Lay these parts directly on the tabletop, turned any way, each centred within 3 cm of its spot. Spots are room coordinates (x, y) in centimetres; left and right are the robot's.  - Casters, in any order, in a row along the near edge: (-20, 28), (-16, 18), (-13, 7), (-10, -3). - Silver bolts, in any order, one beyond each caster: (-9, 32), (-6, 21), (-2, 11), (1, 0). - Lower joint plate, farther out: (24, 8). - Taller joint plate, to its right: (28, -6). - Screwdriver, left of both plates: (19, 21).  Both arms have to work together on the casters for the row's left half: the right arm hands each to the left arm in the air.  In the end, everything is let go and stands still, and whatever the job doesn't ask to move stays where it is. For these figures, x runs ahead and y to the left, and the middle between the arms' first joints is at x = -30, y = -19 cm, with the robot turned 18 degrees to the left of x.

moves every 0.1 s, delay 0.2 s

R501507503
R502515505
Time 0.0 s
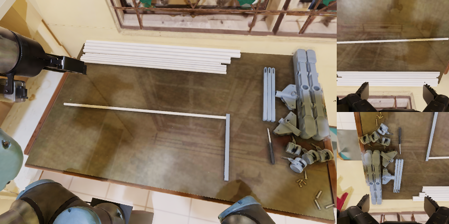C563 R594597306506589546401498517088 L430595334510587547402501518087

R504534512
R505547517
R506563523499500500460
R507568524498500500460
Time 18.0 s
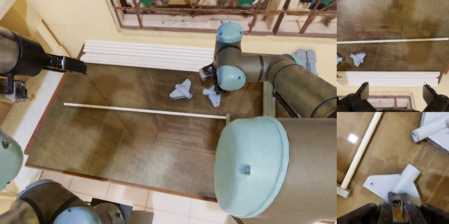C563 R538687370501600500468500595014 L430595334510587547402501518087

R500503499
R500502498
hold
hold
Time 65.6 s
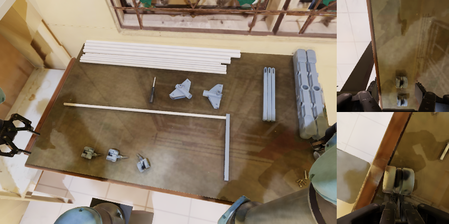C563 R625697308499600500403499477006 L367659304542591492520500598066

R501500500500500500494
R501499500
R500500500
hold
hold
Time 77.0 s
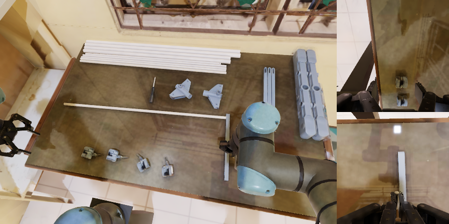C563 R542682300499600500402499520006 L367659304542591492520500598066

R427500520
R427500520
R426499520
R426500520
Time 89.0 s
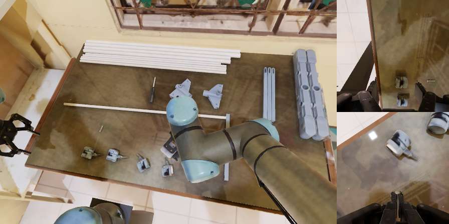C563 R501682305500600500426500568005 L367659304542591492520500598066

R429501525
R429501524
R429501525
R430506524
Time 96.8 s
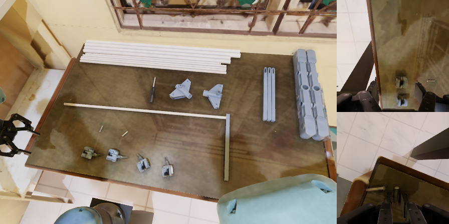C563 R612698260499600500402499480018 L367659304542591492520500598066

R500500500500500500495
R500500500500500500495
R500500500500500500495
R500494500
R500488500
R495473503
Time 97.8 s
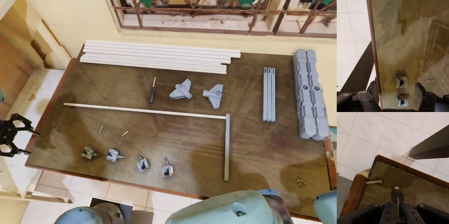C563 R609689261499600500402499480005 L367659304542591492520500598066

R435488530
R433496531
R432498531
R432499531
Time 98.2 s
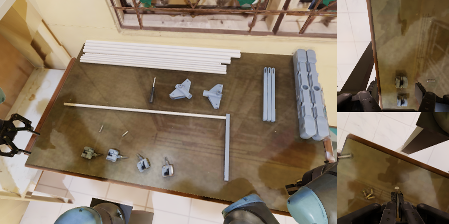C563 R587682271499600500402499480005 L367659304542591492520500598066

R433499531
R433499531
R433499532
R432499532
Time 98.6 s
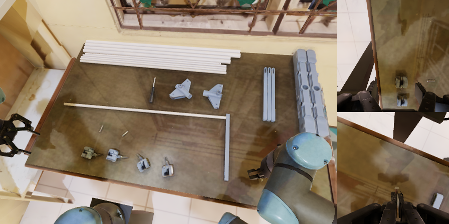C563 R561682282499600500402499480005 L367659304542591492520500598066

R432500532
R432499531
R432499531
R432499532
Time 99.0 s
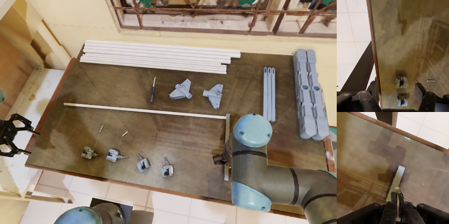C563 R539682292499600500402499480005 L367659304542591492520500598066

R432500532
R432500532
R432500531
R432500532
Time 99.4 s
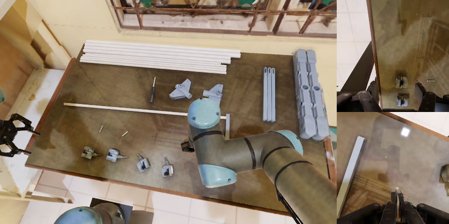C563 R510682305499600500402499480005 L367659304542591492520500598066

R432501531
R432505531
R433510531
R444519526
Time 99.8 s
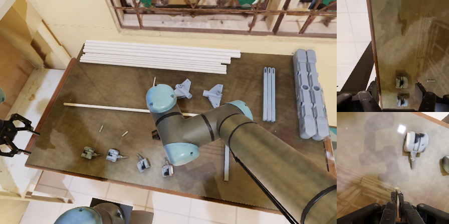C563 R485682316499600500402499480005 L367659304542591492520500598066

R453525522
R472526513
R484524508
R496518503
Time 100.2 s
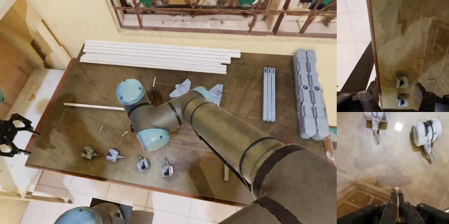C563 R465689325499600500402499480005 L367659304542591492520500598066

R498513502
R499508501
R500506500
R500504499
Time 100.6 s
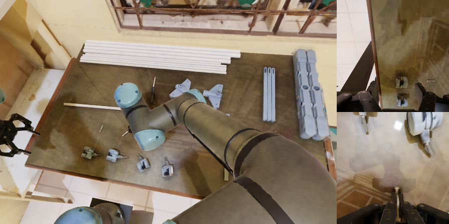C563 R462695326499600500402499480005 L367659304542591492520500598066

hold
hold
hold
hold
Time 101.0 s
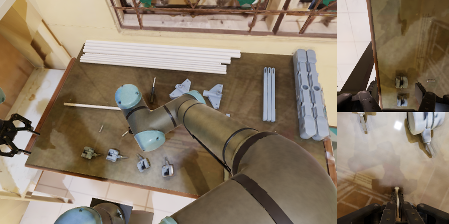C563 R462697326499600500402499480005 L367659304542591492520500598066

R500500500500500499514
R500500500500500499513
R500499501500500500513
hold
hold
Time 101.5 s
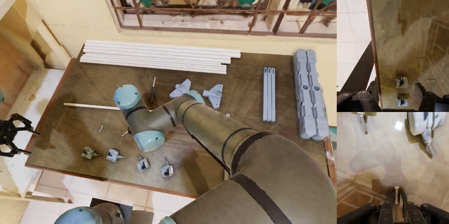C563 R462697326500600500402500480016 L367659304542591492520500598066

hold
hold
R500491500
R500484500
R511470495500501500500
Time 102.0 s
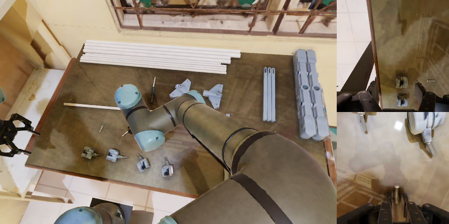C563 R462697326499600500402499480018 L367659304542591492520500598066

R522462491500502500500
R545465480500507500500
R558475474500511500500
R569486469500515500500
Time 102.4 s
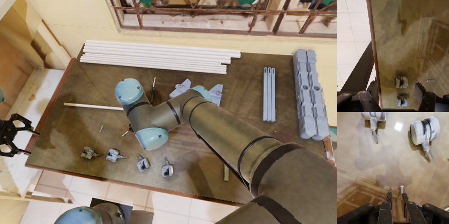C563 R465688324499600500402499481018 L367659304542591492520500598066

R569491470500516500500
R570497469500518500500
R569498469500520500500
R570498468501521500500
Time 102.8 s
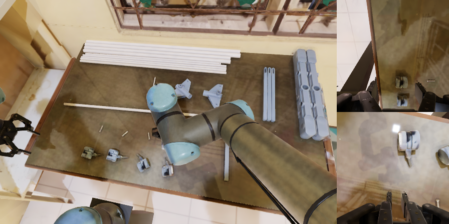C563 R492681313500600500400500500018 L367659304542591492520500598066

R570498469501522500500
R570498469500523500500
R570499469500524500500
R570499468500525500500
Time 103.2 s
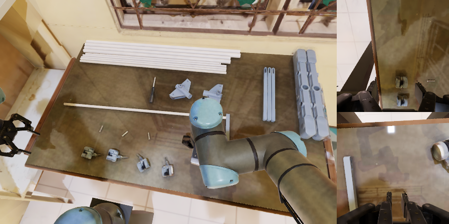C563 R518681302499600501404499527018 L367659304542591492520500598066

R569499468500525500500
R569498468500524500500
R570499468500524500500
R570499468500523500500
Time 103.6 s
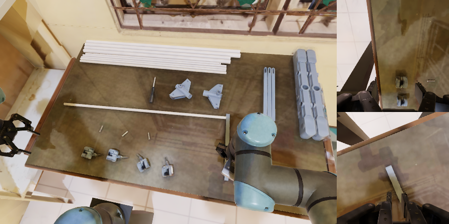C563 R544680290500600501417499556018 L367659304542591492520500598066

R570499468500523500500
R569499468500522500500
R569499468500521500500
R569499468500519500500
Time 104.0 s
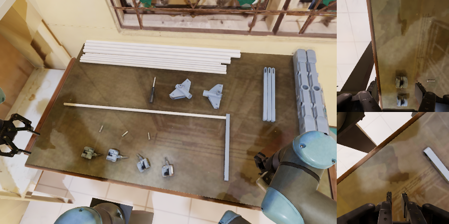C563 R571680279500600501437499578018 L367659304542591492520500598066

R569499468500518500500
R569502469500516500500
R570504469500515500500
R562512473500509500500
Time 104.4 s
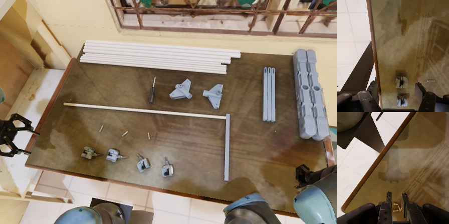C563 R593679269500600501456499590018 L367659304542591492520500598066

R553518476500505501500
R532521486
R516520492
R503512498
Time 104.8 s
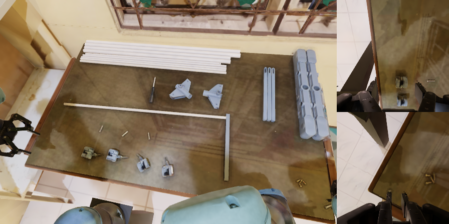C563 R619684258500600501469499595018 L367659304542591492520500598066

R501505499
hold
hold
R500507500500498500500
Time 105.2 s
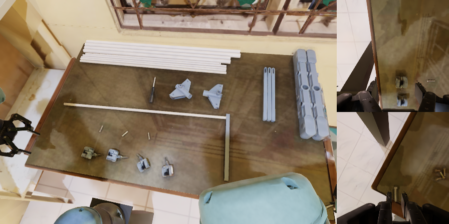C563 R621688257500600501469499595018 L367659304542591492520500598066

R500514500500497499500
R499521500500497500500
R499522500500498500500
R499518500
R499513500
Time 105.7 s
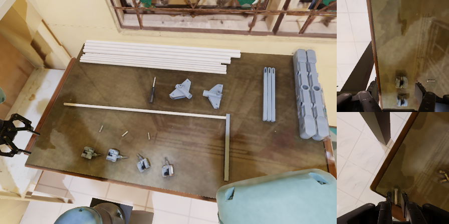C563 R621693257501600501466499594018 L367659304542591492520500598066

R500508500
R499506500
R499503500
hold
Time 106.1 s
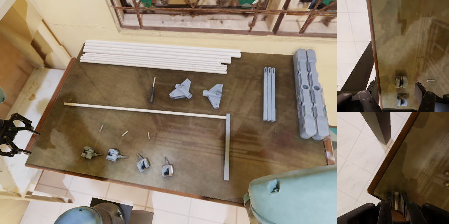C563 R621697257500600501465499594018 L367659304542591492520500598066

hold
hold
R500501500500500500482
R500500500500500500482
R500500500500500500482
